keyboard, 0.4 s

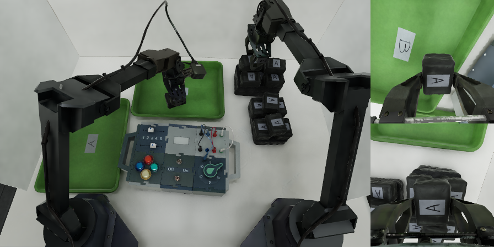R 225 590 541, 0 100 -1, -6 1 100, 53. L -55 663 436, 0 100 -1, 31 0 -95, 52. Camera 746, -2 90 44, 100 2 0

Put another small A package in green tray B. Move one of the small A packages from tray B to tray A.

R> a99 f14 s36 q6 x18 L> a92 r50 s43 e4 x18
